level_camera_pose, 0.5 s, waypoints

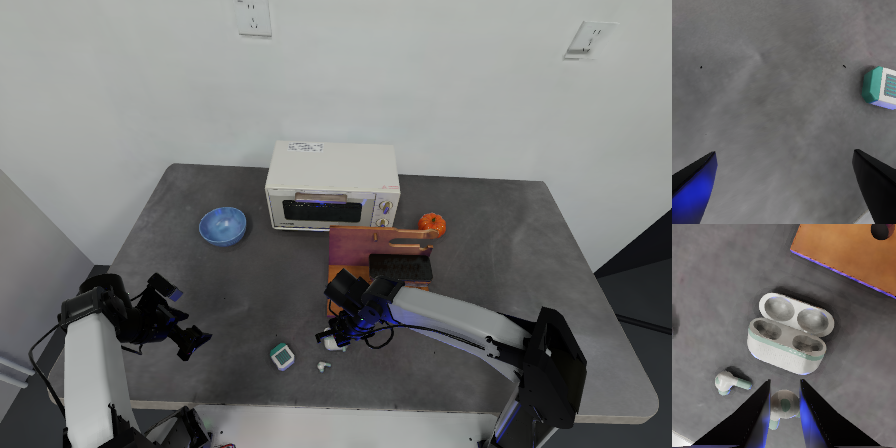R 42 739 281, -21 97 9, 91 16 38, 15. L -274 677 274, 41 84 35, 80 -14 -59, 77. Camera 812, 2 77 64, 100 -3 0
R510685320479597509591516538015 L432669318541584535580486441077

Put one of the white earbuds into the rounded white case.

R510684323479597513594516530008 L432669318541584535580486441078
